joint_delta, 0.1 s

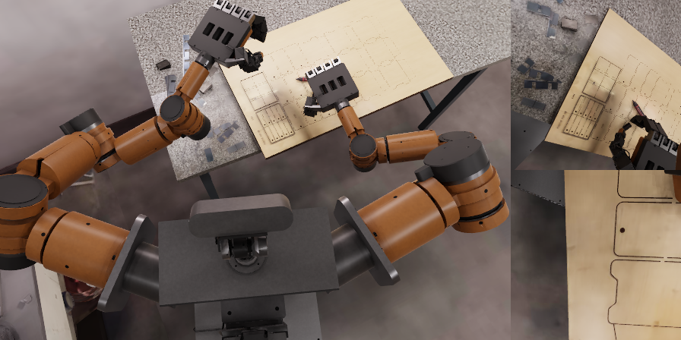R joints 122 -61 17 97 -48 -73 -91, 493 -277 36, 3 -1 -100, -93 36 -4, 47, tips -96 -75 148, -103 -124 152, -78 -140 150, -37 -90 43, -19 -109 35. L joints -139 -92 -47 81 -132 36 -79, 515 -76 321, 6 -47 -88, 100 -4 8, 43, tips -96 77 147, -99 120 151, -75 137 148, -37 90 42, -19 109 34. Camera -159 -22 1264, 31 -1 -95, -9 -100 -1

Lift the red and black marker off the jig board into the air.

R501499502508504495490497i502502500m502502500r500500500l500500501 L500500500500500500500499t500500500i500500500m500500500r500500500l500500500
